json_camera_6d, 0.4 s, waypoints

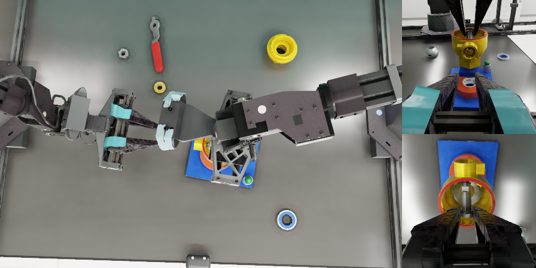R 48 21 664, -6 18 98, 16 -97 19, 15. L -82 3 686, 99 15 0, -14 97 -17, 21. Camera 811, 1 -18 -98
{"right": {"position": [0.048, 0.021, 0.664], "rotation": [-0.985, -0.169, -0.025, 0.161, -0.969, 0.190], "gripper": 0.015}, "left": {"position": [-0.082, 0.003, 0.686], "rotation": [0.023, -0.172, -0.985, -0.144, 0.974, -0.174], "gripper": 0.021}}

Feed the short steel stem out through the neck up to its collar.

{"right": {"position": [0.049, 0.022, 0.670], "rotation": [-0.971, -0.190, -0.146, 0.162, -0.969, 0.184], "gripper": 0.000}, "left": {"position": [-0.082, 0.003, 0.687], "rotation": [0.021, -0.173, -0.985, -0.145, 0.974, -0.174], "gripper": 0.020}}
